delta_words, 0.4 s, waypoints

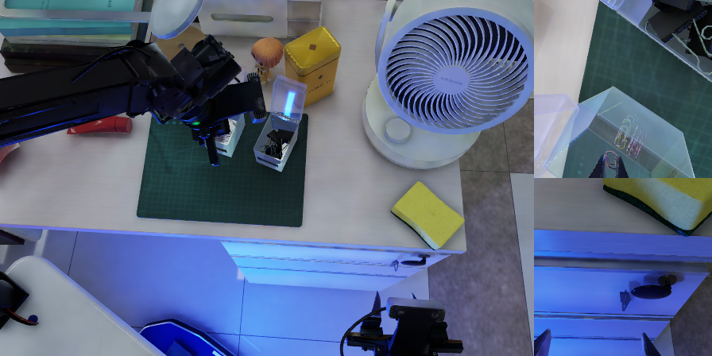R 174 748 59, 6 50 87, 100 2 -7, 53. L -114 672 349, 18 94 28, 19 24 -95, 6. Camera 735, -4 94 34, 100 5 0

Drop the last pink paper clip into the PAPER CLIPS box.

R open 1 L left 3 up 23 near 4 ccw 1 tipright 1 open 15
